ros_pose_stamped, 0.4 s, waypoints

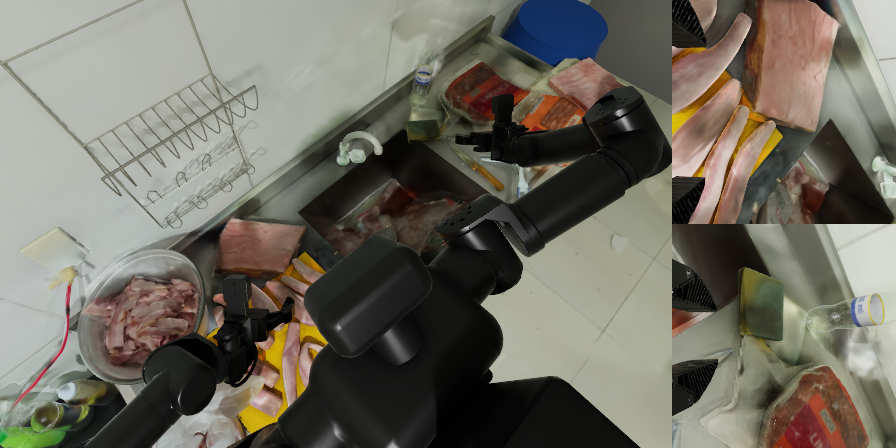R 276 -725 143, 64 -34 -69, -54 -84 -8, 42. L 294 78 163, 39 -51 -77, -71 -70 11, 105. Camera 7 115 1033, 33 -31 -89, -69 -72 0
right_pose: {position: {x: 0.2756, y: -0.7248, z: 0.1433}, orientation: {x: 0.877, y: -0.272, z: 0.388, w: 0.076}}
right_gripper: {position: 0.0419}
left_pose: {position: {x: 0.2939, y: 0.0780, z: 0.1628}, orientation: {x: 0.874, y: -0.346, z: 0.291, w: 0.176}}
left_gripper: {position: 0.1052}

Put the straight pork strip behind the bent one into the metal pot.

right_pose: {position: {x: 0.2754, y: -0.7246, z: 0.1431}, orientation: {x: 0.877, y: -0.272, z: 0.388, w: 0.076}}
right_gripper: {position: 0.0420}
left_pose: {position: {x: 0.1980, y: 0.0993, z: 0.0789}, orientation: {x: 0.939, y: -0.310, z: 0.133, w: 0.073}}
